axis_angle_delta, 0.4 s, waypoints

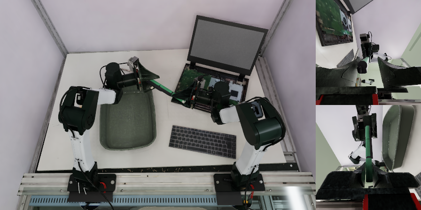R 316 -49 189, 32 95 -1, -12 3 -99, 18. L 399 31 195, 25 -97 -1, 2 0 100, 59. Camera -181 -3 958, 51 3 -86, 0 -100 -3

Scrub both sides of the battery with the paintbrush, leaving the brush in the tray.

right position: 0.0 0.0 0.4; rotation: 0.23 -0.97 -0.05 1.2; gripper: 0.0
left position: 1.5 2.6 -0.4; rotation: -0.01 0.11 0.99 3.6; gripper: 5.8
